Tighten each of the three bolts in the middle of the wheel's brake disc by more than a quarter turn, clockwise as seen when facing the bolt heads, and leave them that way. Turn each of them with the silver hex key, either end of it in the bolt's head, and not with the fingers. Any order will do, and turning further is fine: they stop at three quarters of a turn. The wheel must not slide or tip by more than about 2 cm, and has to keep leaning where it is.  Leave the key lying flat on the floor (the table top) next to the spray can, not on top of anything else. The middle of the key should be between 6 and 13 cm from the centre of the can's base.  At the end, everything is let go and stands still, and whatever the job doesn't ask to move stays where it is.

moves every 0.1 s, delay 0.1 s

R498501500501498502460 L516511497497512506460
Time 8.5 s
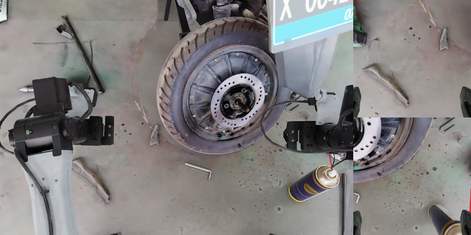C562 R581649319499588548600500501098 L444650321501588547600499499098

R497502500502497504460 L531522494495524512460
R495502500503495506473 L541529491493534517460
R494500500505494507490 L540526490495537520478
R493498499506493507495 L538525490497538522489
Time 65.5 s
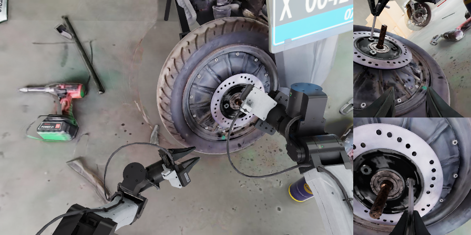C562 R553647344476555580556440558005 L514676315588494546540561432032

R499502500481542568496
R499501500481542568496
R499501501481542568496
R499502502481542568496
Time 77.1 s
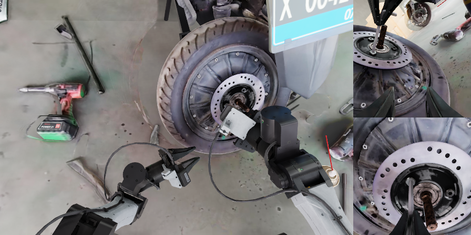C562 R541655335474554580555440559005 L514676315588494546540561432032

R501502501481544566496
R501501501481544567496
R501501501481544567496
R502501502481544567496
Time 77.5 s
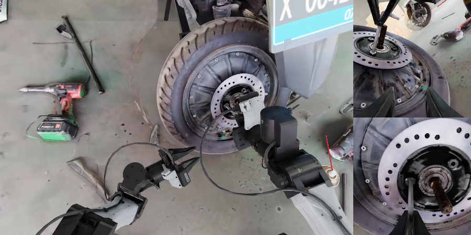C562 R541655335474554580595498532006 L514676315588494546540561432032

R502502502482544566496
R501502502487532548496
R502502502493521530496
R502502503497512516496
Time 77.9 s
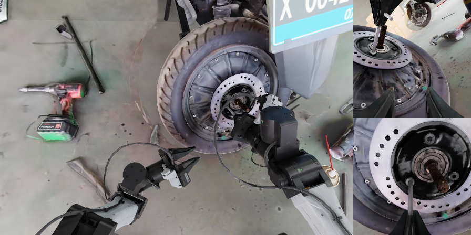C562 R541655335473554580586551494006 L514676315588494546540561432032

R502502503499507509496
R500500500500500500496
R500500500500500500496
hold
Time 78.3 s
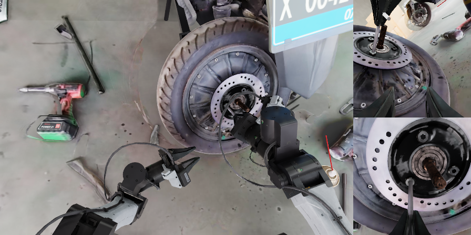C562 R541655335473554580581557488006 L514676315588494546540561432032

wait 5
R504497496502499497496
R507495492504497493496
R510491484505496492496
R512487476505496492496
R517487458507494488496
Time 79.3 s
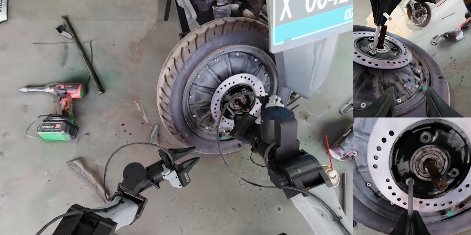C562 R541654334473554580584554492006 L514676315588494546540561432032

R520491447508492485496
R521509455503496479496
R522528465495501474496
R525540482487511471496
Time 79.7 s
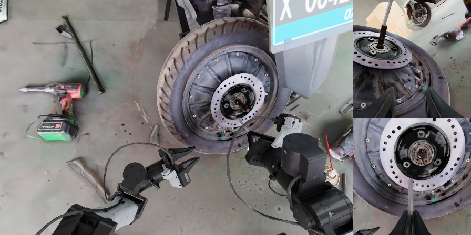C562 R547649317475552582591542500006 L514676315588494546540561432032

R531547494483520469496
R538548501485529470496
R543545502489534473496
R553548498496539477496
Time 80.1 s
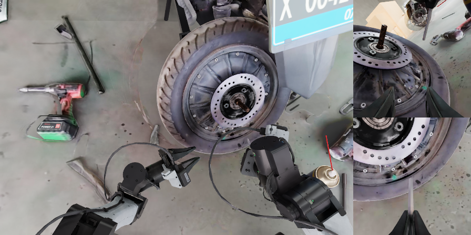C562 R553665314506572569598509482006 L514676315588494546540561432032

R560557493499541480496
R562563489500542480496
R562563489502542481496
R552557489503535484496
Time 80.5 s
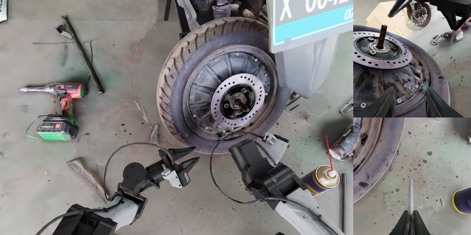C562 R568685313544572553584487448006 L514676315588494546540561432032

R542552489504527487496
R527545491504516491496
R519544490503510493496
R513533486501506494496
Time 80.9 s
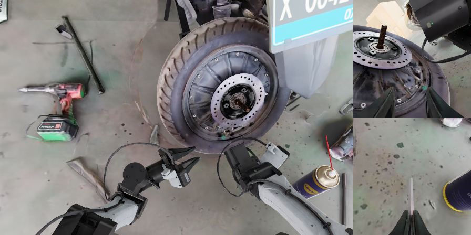C562 R577703313562567542568482429006 L514676315588494546540561432032

R509524482499504495496
R506517483500503495509
R503516484501503496500
R502516484501502496500
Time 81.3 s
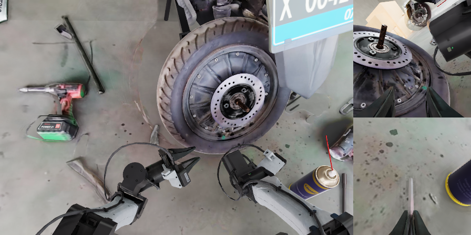C562 R578711310564566539565480427006 L514676315588494546540561432032

R503515485502502496500
R502516484501502497500
R501519482499502498500
R501520482
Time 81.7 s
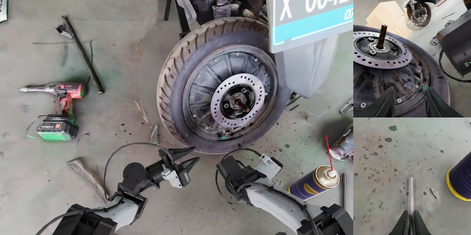C562 R576714309566563541565480426006 L514676315588494546540561432032

R502520483
R503517485
R504515486
R505512488498501499536
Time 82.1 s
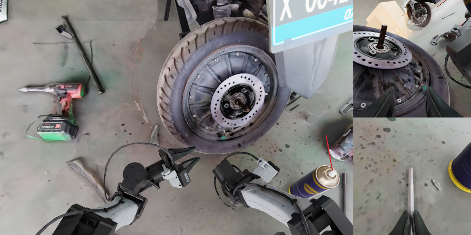C562 R575717307566563541564480426006 L514676315588494546540561432032

R505510488498501499536
R506508488498501498517
R506506489
R507506489498500497500
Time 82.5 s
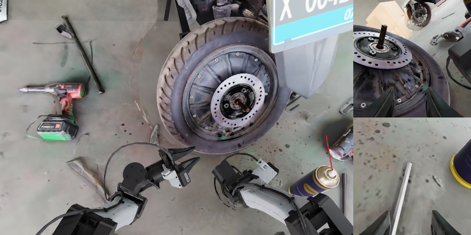C562 R575719307566564540564481425041 L514676315588494546540561432032

R507505490498500497500
R506496489498500497500
R504488489498500497500
R496473491
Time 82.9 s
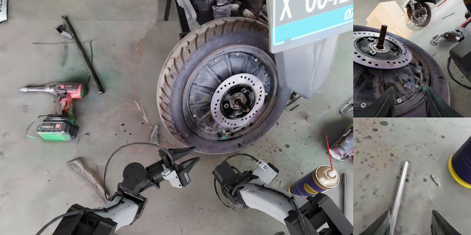C562 R576718305567564538563478426041 L514676315588494546540561432032

R486461497504501501500
R479453500507501503500
R478452499508502504500
R485469499508503504500
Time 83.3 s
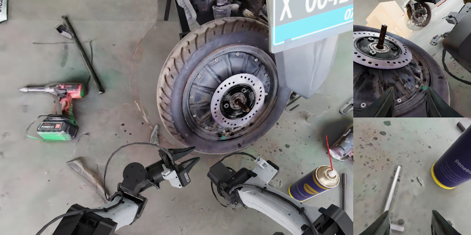C562 R572706302568563536564472429041 L514676315588494546540561432032

R492486501508503504500
R499497499505503502500
R501498498503502501500
R501498498
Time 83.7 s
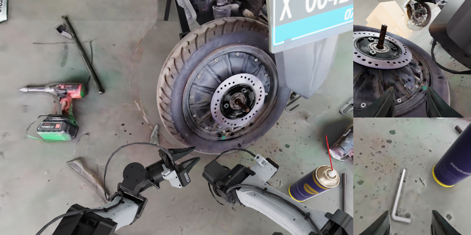C562 R569701303567564538564478426041 L514676315588494546540561432032

R501498498
R502497498
R502497498
R502497499
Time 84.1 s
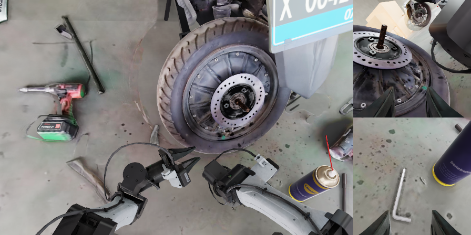C562 R569701303567564538563478426041 L514676315588494546540561432032

R501497499
R501497499
R501497499
R502497499
R502497499
R501497499
R501497499
R501498499
R501498499
R501498499
R501498499
R501498499
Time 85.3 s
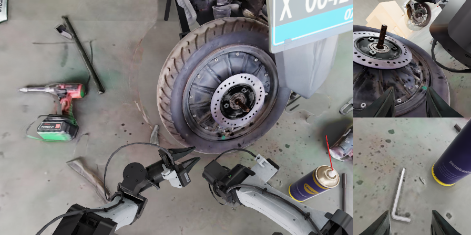C562 R569701303567564538563478425041 L514676315588494546540561432032

R502498499
R502498500
R502499500
R502499500
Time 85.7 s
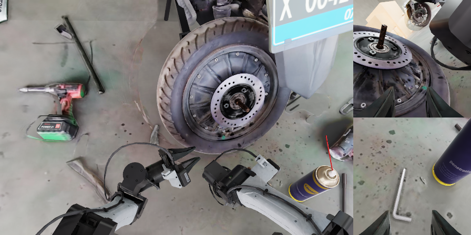C562 R569700303566564538563480425041 L514676315588494546540561432032

R502499500
R502499500
R502499500
R502499500
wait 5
